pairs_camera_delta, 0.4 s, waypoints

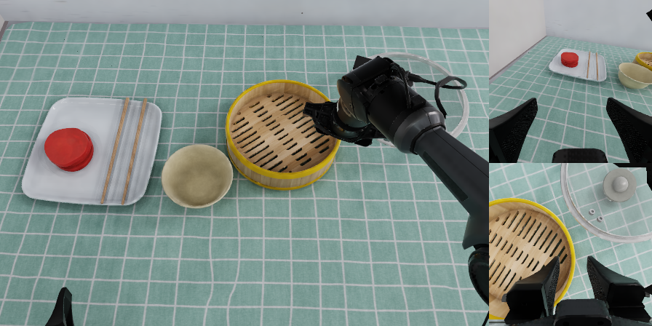R 175 -58 700, 12 14 98, 94 31 -16, 40. L -299 195 536, -11 -63 77, 98 -18 0, 100. Camera 683, 0 -48 -88

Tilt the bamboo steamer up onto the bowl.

R: position x=+0 y=+24 z=+44 rotation rx=-0.1 ry=+0.1 rz=+0.2 grip=+1 | L: position x=+0 y=+0 z=+0
